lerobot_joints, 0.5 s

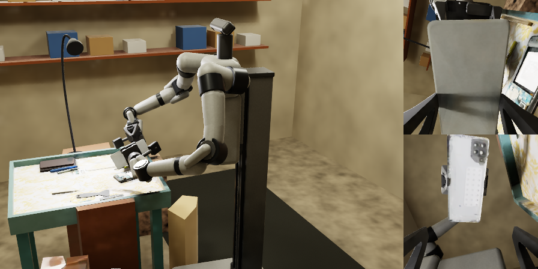R joints -3 57 -12 -85 75 85 -72, 367 -210 136, 11 99 0, -32 4 -95, 87. L joints -11 35 -45 -97 -49 -44 -7, 399 -85 139, 9 -98 -17, -39 12 -91, 64. Torso joints 652. Base. Camera 509 1543 812, -23 -91 -34, -97 24 0
{"right_j1.pos": -3.1, "right_j2.pos": 57.5, "right_j3.pos": -12.0, "right_j4.pos": -85.3, "right_j5.pos": 74.8, "right_j6.pos": 84.7, "right_j7.pos": -72.3, "right_grip.pos": 97, "left_j1.pos": -11.4, "left_j2.pos": 34.8, "left_j3.pos": -44.6, "left_j4.pos": -97.0, "left_j5.pos": -49.0, "left_j6.pos": -43.7, "left_j7.pos": -6.7, "left_grip.pos": 71, "t1.pos": 651.7, "forward.pos": 0.0, "left.pos": 0.0, "turn_left.pos": 0.0}

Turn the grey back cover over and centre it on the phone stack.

{"right_j1.pos": -16.9, "right_j2.pos": 58.9, "right_j3.pos": -23.0, "right_j4.pos": -80.5, "right_j5.pos": 50.5, "right_j6.pos": 70.6, "right_j7.pos": -92.2, "right_grip.pos": 98, "left_j1.pos": -17.4, "left_j2.pos": 40.0, "left_j3.pos": -51.0, "left_j4.pos": -106.8, "left_j5.pos": -45.5, "left_j6.pos": -29.8, "left_j7.pos": -24.2, "left_grip.pos": 59, "t1.pos": 651.7, "forward.pos": 0.0, "left.pos": 0.0, "turn_left.pos": 0.0}
